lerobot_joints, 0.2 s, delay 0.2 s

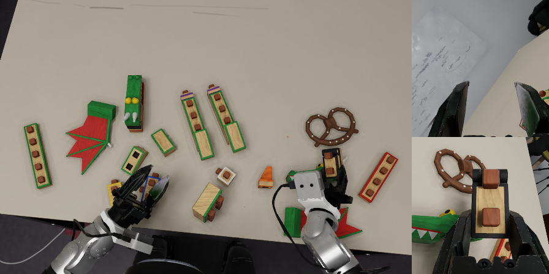R joints -9 -71 19 -28 49 37 -40, 310 -284 94, 87 -32 -38, 1 -75 66, 31. L joints 10 52 -11 -41 16 -11 9, 244 75 194, 76 -59 27, -18 -59 -79, 45. Camera 99 -30 919, 30 3 -95, 9 -100 0
{"right_j1.pos": -9.1, "right_j2.pos": -70.6, "right_j3.pos": 19.5, "right_j4.pos": -28.3, "right_j5.pos": 49.0, "right_j6.pos": 37.0, "right_j7.pos": -39.9, "right_grip.pos": 38, "left_j1.pos": 9.7, "left_j2.pos": 52.0, "left_j3.pos": -11.4, "left_j4.pos": -40.7, "left_j5.pos": 16.4, "left_j6.pos": -11.0, "left_j7.pos": 9.4, "left_grip.pos": 56}

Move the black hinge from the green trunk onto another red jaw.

{"right_j1.pos": -9.1, "right_j2.pos": -65.8, "right_j3.pos": 5.3, "right_j4.pos": -4.7, "right_j5.pos": 65.6, "right_j6.pos": 29.6, "right_j7.pos": -29.7, "right_grip.pos": 0, "left_j1.pos": 9.7, "left_j2.pos": 52.0, "left_j3.pos": -11.4, "left_j4.pos": -40.7, "left_j5.pos": 16.4, "left_j6.pos": -10.8, "left_j7.pos": 9.2, "left_grip.pos": 56}
